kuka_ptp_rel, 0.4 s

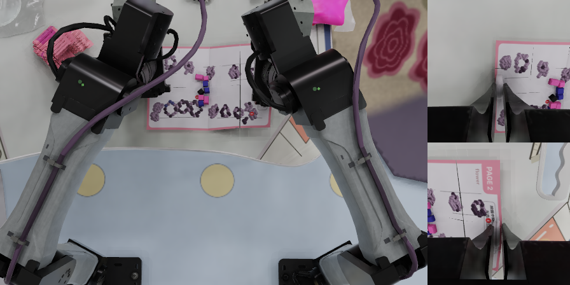R joints 28 91 109 -82 9 28, 284 -90 25, 46 8 -88, -1 -100 -9, 9. L joints -27 88 105 -74 -12 -27, 304 96 24, 56 -6 -83, 2 -100 8, 9. Camera -9 -9 865, 24 0 -97, 1 -100 0

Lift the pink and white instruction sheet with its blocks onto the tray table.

R: PTP_REL {A1 0.32, A2 -0.25, A3 -0.29, A4 0.27, A5 0.16, A6 0.11}
R: GRIP(3.3)
L: PTP_REL {A1 -0.06, A2 -0.13, A3 -0.25, A4 0.13, A5 0.14, A6 0.20}
L: GRIP(2.1)
